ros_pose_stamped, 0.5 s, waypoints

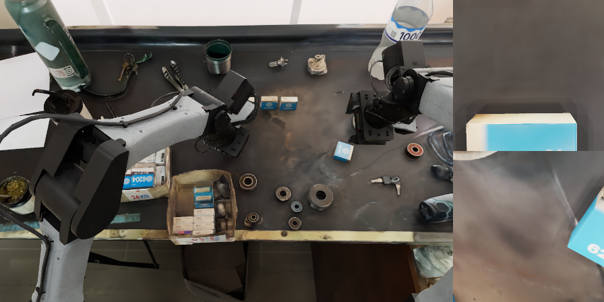R 414 -261 86, 32 20 -92, -94 -3 -34, 64. L 403 16 22, 28 -18 -94, -51 -86 1, 35. Camera -3 0 708, 49 3 -87, 2 -100 -3
right_pose: {position: {x: 0.4136, y: -0.2610, z: 0.0857}, orientation: {x: -0.715, y: 0.671, z: -0.049, w: 0.189}}
right_gripper: {position: 0.0637}
left_pose: {position: {x: 0.4027, y: 0.0164, z: 0.0221}, orientation: {x: 0.951, y: -0.259, z: 0.160, w: 0.049}}
left_gripper: {position: 0.0346}

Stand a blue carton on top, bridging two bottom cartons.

right_pose: {position: {x: 0.3952, y: -0.2671, z: 0.0675}, orientation: {x: -0.620, y: 0.766, z: 0.054, w: 0.159}}
right_gripper: {position: 0.0644}
left_pose: {position: {x: 0.4045, y: 0.0151, z: 0.0222}, orientation: {x: 0.950, y: -0.259, z: 0.165, w: 0.050}}
left_gripper: {position: 0.0300}
